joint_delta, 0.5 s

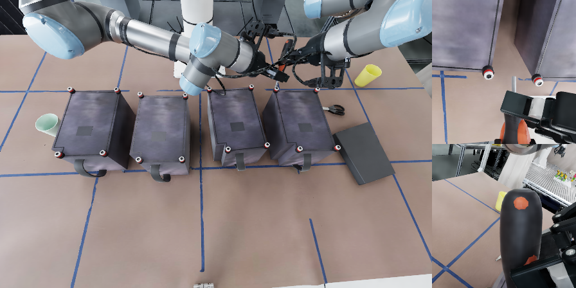R joints 25 -27 63 -20 121 -26, 359 273 253, -13 86 -50, 85 36 39, 56. L joints -55 -117 -118 -34 -159 -27, 346 279 297, -56 -26 -79, 18 -97 19, 31. Camera 807 9 705, -40 7 -91, 6 100 5

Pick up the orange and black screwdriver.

R498502494506501504460 L499501501498501500479
